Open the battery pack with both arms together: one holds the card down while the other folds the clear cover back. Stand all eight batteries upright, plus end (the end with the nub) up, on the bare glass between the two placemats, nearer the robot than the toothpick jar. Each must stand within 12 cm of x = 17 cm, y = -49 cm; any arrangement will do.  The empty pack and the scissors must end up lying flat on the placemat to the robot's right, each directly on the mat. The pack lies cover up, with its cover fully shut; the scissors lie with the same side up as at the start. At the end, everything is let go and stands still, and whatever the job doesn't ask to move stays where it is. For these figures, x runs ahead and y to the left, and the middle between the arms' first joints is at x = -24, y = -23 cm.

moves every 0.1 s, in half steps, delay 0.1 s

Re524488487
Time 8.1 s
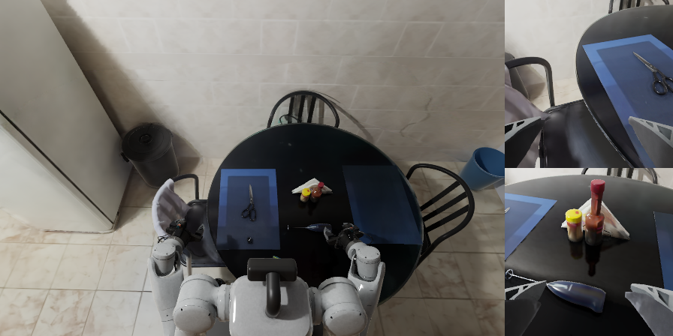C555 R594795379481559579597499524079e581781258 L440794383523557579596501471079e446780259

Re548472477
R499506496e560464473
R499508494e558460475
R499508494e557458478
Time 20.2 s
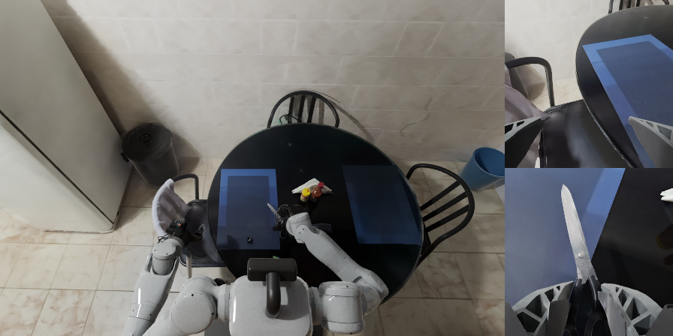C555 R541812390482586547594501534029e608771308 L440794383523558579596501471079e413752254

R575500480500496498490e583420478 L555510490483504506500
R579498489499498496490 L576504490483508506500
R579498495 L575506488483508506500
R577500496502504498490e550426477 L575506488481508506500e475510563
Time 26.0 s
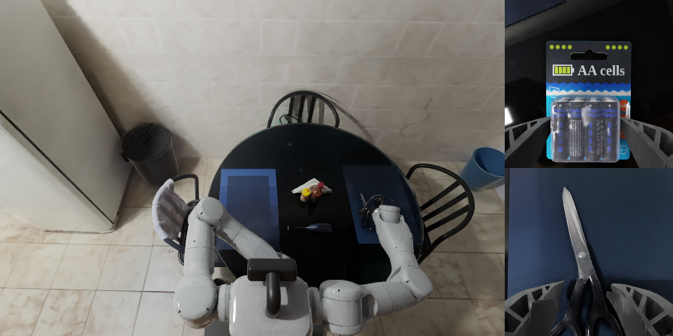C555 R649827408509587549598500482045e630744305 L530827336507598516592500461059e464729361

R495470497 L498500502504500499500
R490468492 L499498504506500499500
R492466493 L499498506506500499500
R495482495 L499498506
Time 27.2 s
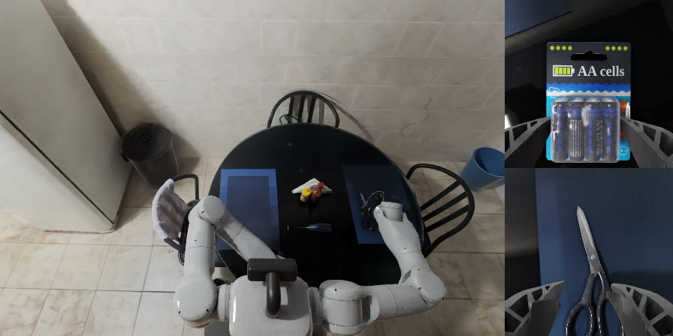C555 R645815406509586549598500482045e634735300 L530827337509597521592500461059e465727361

R495496495 L500498502502500500500
R497498497
R500498498
hold
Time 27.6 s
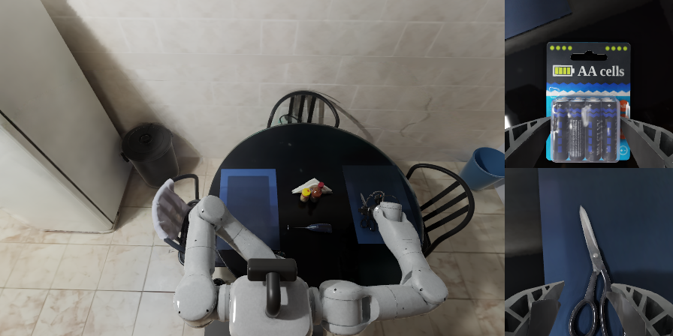C555 R644814405509586549598500482045e634734299 L530826337509597522592500461059e465726361

hold
R482498492502494502500 L498498519504500499500
R466494483505486503500 L495498536505500497500
R460494474504484501495 L492500549
R461498472504484499495 L489500554
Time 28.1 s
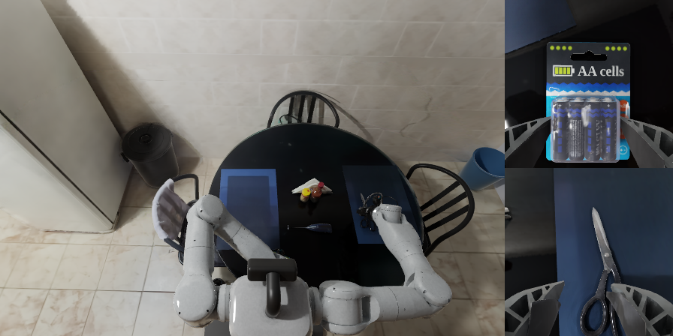C555 R639812404505585553599502488045e635731296 L529826342511597524592499461059e463725361

R457498472502484502494 L488498558
R460498474502484502500 L486498560
R460496476504484501495 L487500562502512502500e460492496
R460498474504484501500 L485500563502526502500e458488495
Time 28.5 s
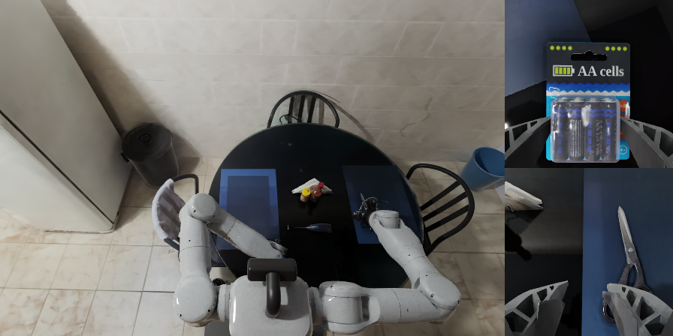C555 R631811400498583556600503499038e636724292 L527826353511596524591500458059e457721361

R459498472502484502495 L488500558500532498500
R459496472502484502500 L484498559500534500500
R460496476504484501495 L482498557502534502500
R460498476504484501500 L483498555502534502500
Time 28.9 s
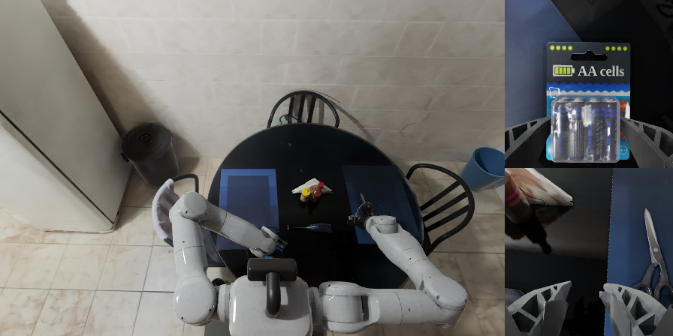C555 R622809395490580559599504511032e637718290 L525826364517596520577499436059e450717360

R458498476505486503495 L482500551500534502500
R460498476502486502500 L483500553502534500500e476492493
R460500476502486502500 L483500553502534500500e476496493
R457498481505486503500 L483500547500534500500
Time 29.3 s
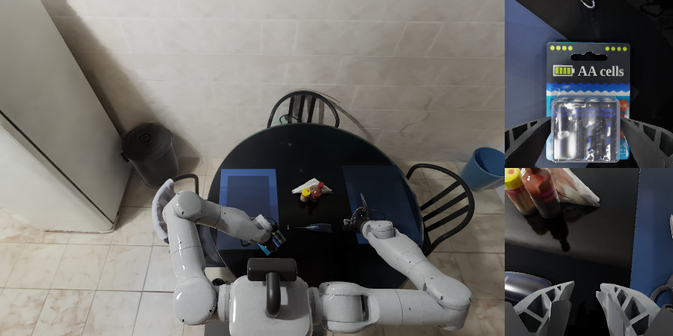C555 R614808391483578561598505521027e637713289 L522826373522596515556500417059e446713359

R457502481504486501495 L483500547500534502500
R459502482502486502495 L482500549500534502500
R457502483502486502495 L484500548500534502500
R460502486504488501500 L482500549500534502500e509494502
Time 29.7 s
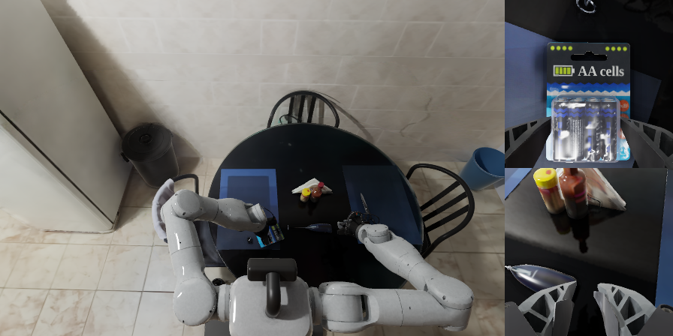C555 R606808389476576561595505530023e637711288 L520826380525596509535499406059e445711359

R458504486504488501500 L484502548501534504500e517496504
R458504486502488502500 L487504546501534506500
R457504489503488503500 L487502544502534508500
R457504489503488503500 L485502544502534508500
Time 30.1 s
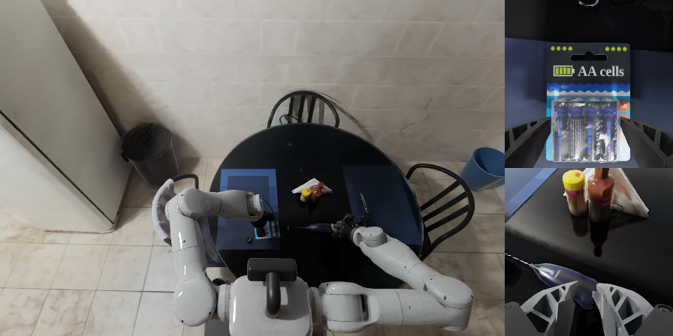C555 R598808386471573561592505538020e637711288 L518826389524597501508499400059e450710360

R457506489502488502494 L485502544502532508500
R457506491502490502494 L485502542501532506500
R458506493503490503495 L490502529503518503519e513508501
R458506495505490503500 L494502511502502502519
